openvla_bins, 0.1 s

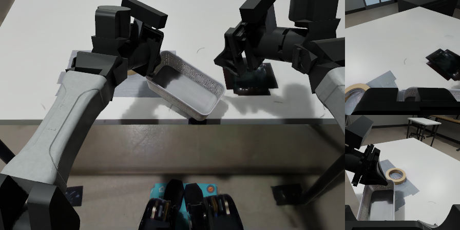R 114 -129 616, -71 -27 66, 61 -71 36, 50. L -38 -130 703, 49 -35 79, 82 49 -29, 2. Camera 611, -1 -58 -81

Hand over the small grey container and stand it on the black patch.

128 128 128 128 128 128 173 128 128 128 128 128 128 0
